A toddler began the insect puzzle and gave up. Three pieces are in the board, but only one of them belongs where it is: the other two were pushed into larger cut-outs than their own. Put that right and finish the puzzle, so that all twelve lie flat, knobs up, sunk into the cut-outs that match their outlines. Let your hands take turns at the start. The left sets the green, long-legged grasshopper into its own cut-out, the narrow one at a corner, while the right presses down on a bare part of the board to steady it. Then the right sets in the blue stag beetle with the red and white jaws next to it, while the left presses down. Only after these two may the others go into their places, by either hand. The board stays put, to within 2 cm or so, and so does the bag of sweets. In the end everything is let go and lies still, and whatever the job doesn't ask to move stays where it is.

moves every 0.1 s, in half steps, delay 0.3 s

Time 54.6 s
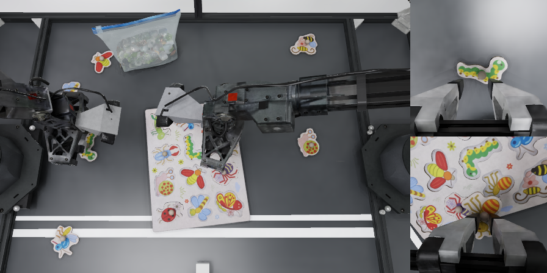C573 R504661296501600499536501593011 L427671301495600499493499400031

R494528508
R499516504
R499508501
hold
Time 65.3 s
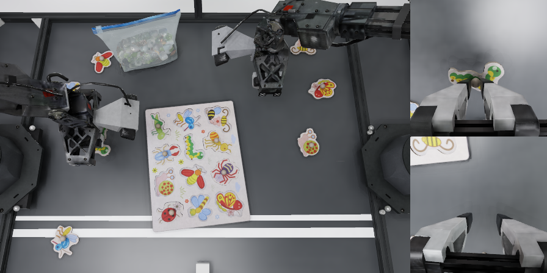C573 R532664336501600497497503600031 L440664299495600499502499400011

R583496607503438506500 L656472504500476497490
R566512584501436504500 L646478502500476497490
R553522565501432504500 L636482501501476496490
R532534538501456504500 L610498495500472494490
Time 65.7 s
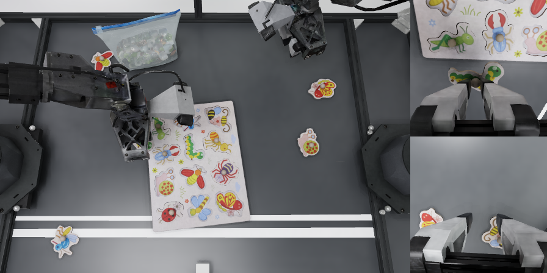C573 R551663356499600496461504592031 L465661300494600498516499401011

R521542519501484504500 L591512489500470494490
R507536504 L555520485501482493490
R506530494 L528524483501494493490
R501516493 L514516486501500493490
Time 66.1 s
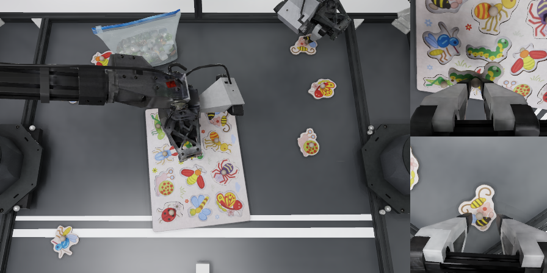C573 R561668366498600496433502574031 L485662300494600497533499406011

R499508493 L507512490
R499502493 L506500494
R499502493 L506492497
R499502493 L506488497
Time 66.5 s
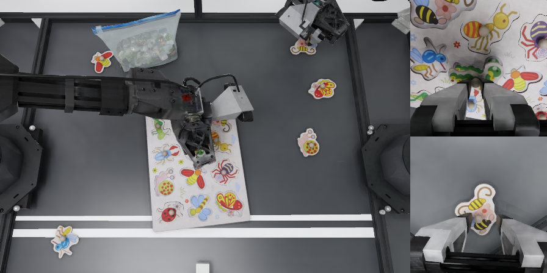C573 R562673367498600497432501573031 L490669297495600497538499407011

R496500496 L504486499
R497500494 L507486499
R499500493 L504486499
R497500494 L504488499
R497500494 L504486499
R497500494 L504488499
R497500494 L504486501
R496500493 L506486500
R499500496 L504488499
R499500496 L504486501
R509508497 L503494500500498497490
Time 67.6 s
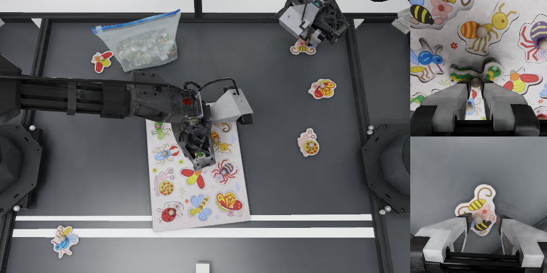C573 R562673367497600497432501573031 L490670296495600497538499407011

R517514500 L503500500500496497490
R520520500499500499494 L501506501
R520520500499500499494 L501508501501496499490
R514518497499500499491 L499512499
R507516496499500499494 L497516500500498503490
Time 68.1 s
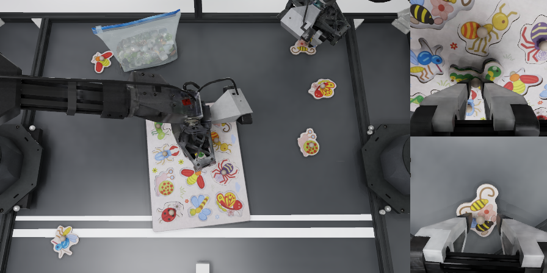C573 R564674367497600496432501573030 L490671296496600497539498408011

R504510496499500499494 L494516500
R503510494 L493516501499500504490
R504510493499498499480 L497506500
R503510492499498499481 L497502500
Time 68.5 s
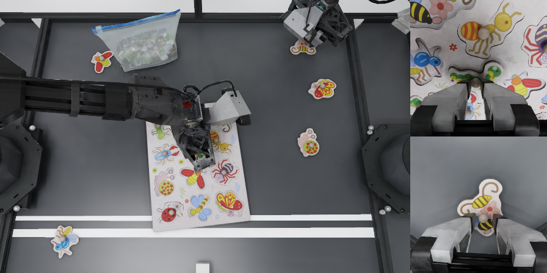C573 R565676368497600497432501573021 L489673296495600497540499408011

R504510493499500499489 L497502503
R504510493497500497489
R506510492497500497489
R504510493
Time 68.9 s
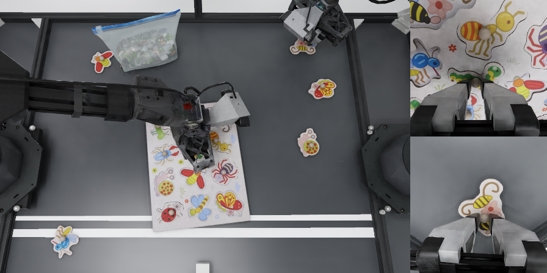C573 R565676368497600497432500573011 L489675296495600496540499408011

R503510492
R504510493
R504510493
R506510492
R504510493
R504510493
R504510493
R504510493
R507510493
R504510493
R504510493
R504510493
R504510493 L511486500501500496514
R504510493 L521468502503500492509
R504510493 L521466502503500492513
R507510493 L520466503501500490506
R501490501500500500490 L518464502500500492509
R499472510504500501490 L516458502500500492506
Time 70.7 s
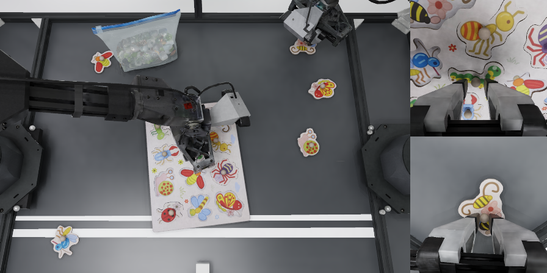C573 R565676368497600497432500573011 L489674296494600496540499408021

R493458504 L510444504501500490500
R487444501 L504432507501500490500
R455436471506476503490 L462430527501522490500
R425436442506452503490 L419438546501540493500
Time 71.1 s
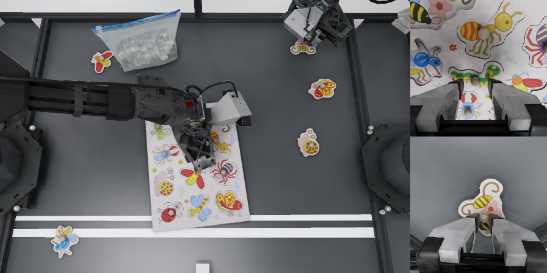C573 R566675367498600496432501573011 L489673296493600496540499408031

R393442409504436501490 L381452567501548493500
R382456389503434500490 L364464578501548493500
R379462386503434500490 L358470578503548492500
R379462389503436503490 L358474578503548492500
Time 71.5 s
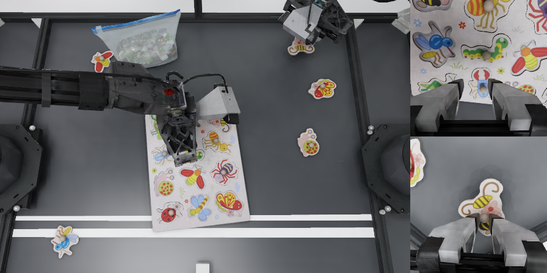C573 R559668361498600497421500561011 L479665300494600496522498402031

R376462395504434504490 L360478577503546492500
R372460399506434506490 L357484577501544493500
R369468396506428506490 L358492578503542494500
R369478393504422504490 L358496578503542494500
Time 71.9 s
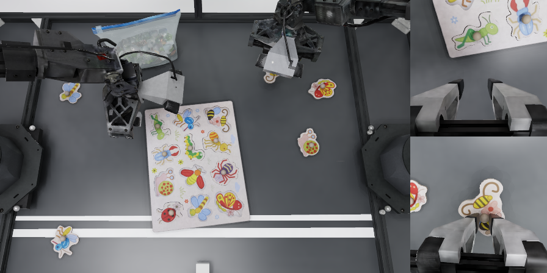C573 R539663341500600496403501525011 L454661313495600497488497401031

R378488399503414503490 L365502574503534497500
R386494407503408503490 L372506570503526497500
R414504433501410504490 L395518562501512499500
R437510456503416506490 L412530553
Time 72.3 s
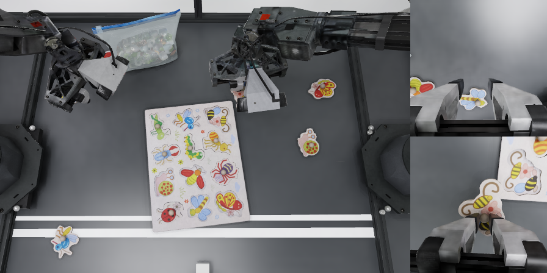C573 R518659323499600498402499478011 L429660327497600498458497409031

R469526486501450504490 L450544524
R486536506501480504490 L479554498
R496532510501494504490 L499546487
R503526509 L503534486
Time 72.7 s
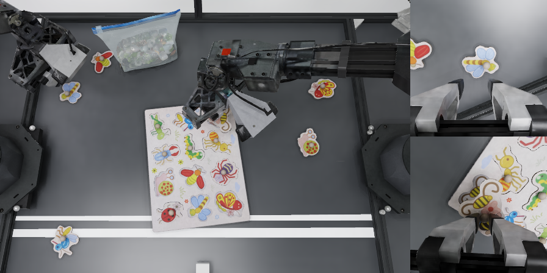C573 R506662312499600498428498431011 L411663338498600498450497413031

R503514506 L503520489
R503506503 L503510492
L503504494
L501504496
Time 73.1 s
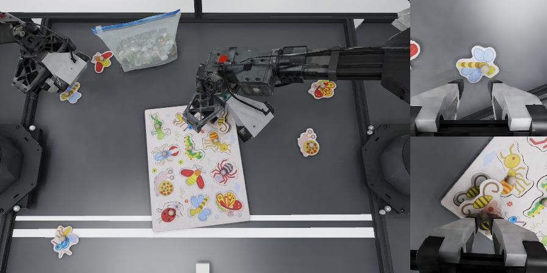C573 R505667313497600499432497427011 L410670337498600498450497413031

L501504496
L501504496
L500504494
L501504496
L501504496
L501502496
L501504496
L501502496
L501502496
L501504496
hold
L501502496
L501502496
L501504496
R501504501500502497490 L501508490
R504510504500502494490 L503514486
R504518504499502493490 L504518482
R504522507499502493490 L503520480
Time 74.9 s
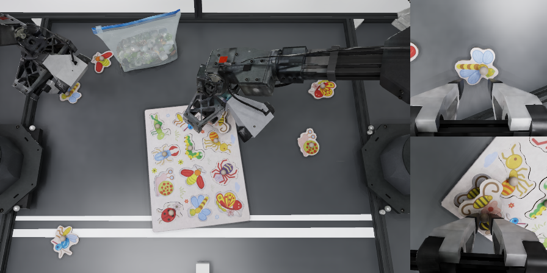C573 R505668313497600499432497427011 L410671336498600498450497413031

R500516508 L502522482499498499495
R499512507 L502522484499498499495
R494508503 L501518487500498500491
R491506503 L501516487499498501494
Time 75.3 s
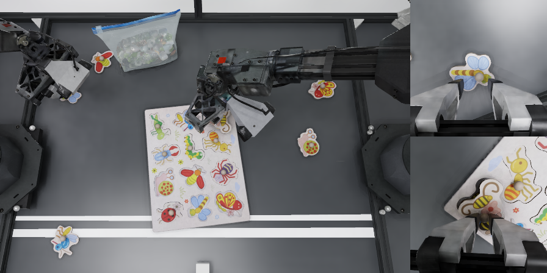C573 R507670314501600498432499427011 L410673334498600498450498413030

R494506503 L499512487499500501494
R494504503 L499508490
R493504501 L499506490497498500480
R494504503 L499506490496500501482
